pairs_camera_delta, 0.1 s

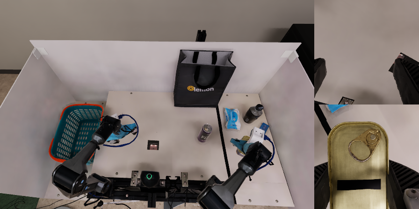R 441 213 884, 24 14 96, 87 40 -28, 52. L -173 180 980, 11 40 91, 89 -44 9, 83. Camera 1198, -1 -53 -85

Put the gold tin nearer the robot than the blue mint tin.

R: position x=+44 y=+44 z=+43 rotation rx=-3.0 ry=+1.3 rz=+8.0 grip=-41 | L: position x=+0 y=+0 z=+0 grip=+1
